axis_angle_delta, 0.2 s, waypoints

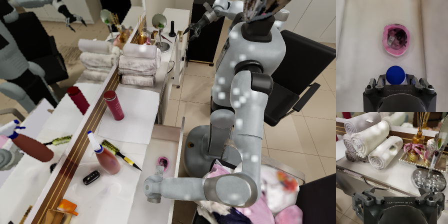R 295 -445 467, 71 34 -61, 41 -91 -2, 102. L 317 447 73, 5 -34 -94, -100 -1 -5, 47. Camera 225 691 1111, 10 -58 -81, -99 -17 0

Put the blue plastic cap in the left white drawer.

left position: 0.0 0.0 -0.1; gripper: 0.3
